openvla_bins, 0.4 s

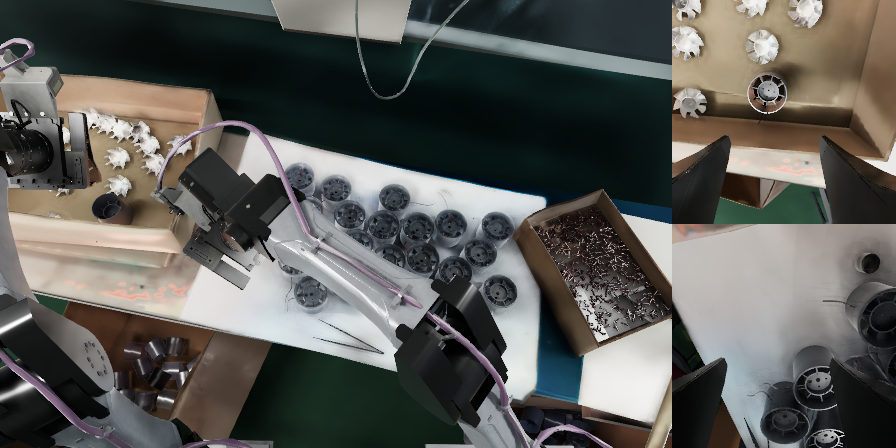R -140 47 758, -38 18 91, 47 -80 36, 78. L -393 -75 713, 1 -19 98, 100 1 -1, 65. Camera 814, 0 -41 -91

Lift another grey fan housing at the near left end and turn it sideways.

142 133 116 151 154 216 230 128 128 128 128 128 128 193
